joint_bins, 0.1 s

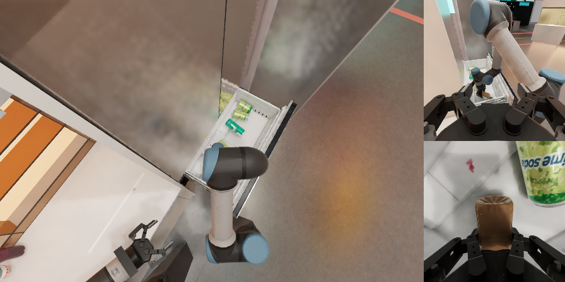R joints -206 -42 125 -163 -93 -17, 435 -324 60, -17 3 -99, -14 -99 0, 48. L joints -227 -135 150 -170 -117 11, 236 31 615, 22 -90 -39, -97 -24 2, 85. Camera 233 -170 1432, 27 -13 -95, -46 -89 0

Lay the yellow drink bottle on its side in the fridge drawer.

128 128 128 128 128 128 101 128 128 128 128 128 128 255
